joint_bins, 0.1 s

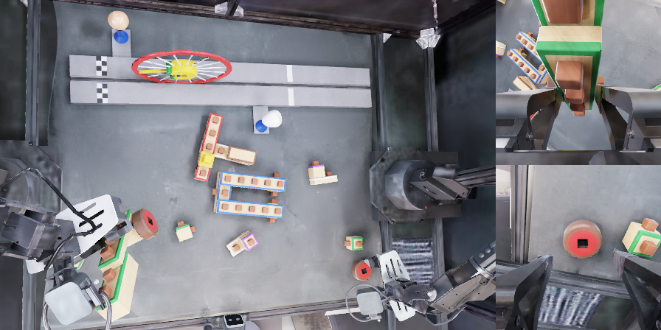R joints 60 -8 46 -2 51 46, -223 -347 60, -1 0 -100, 96 26 -1, 63. L joints -19 -48 44 0 58 46, -70 241 248, -19 -55 -81, -47 78 -42, 32. Camera -4 197 870, 7 -27 -96, -2 -96 27

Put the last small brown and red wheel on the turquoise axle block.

128 128 128 128 128 128 250 128 128 128 128 128 128 0
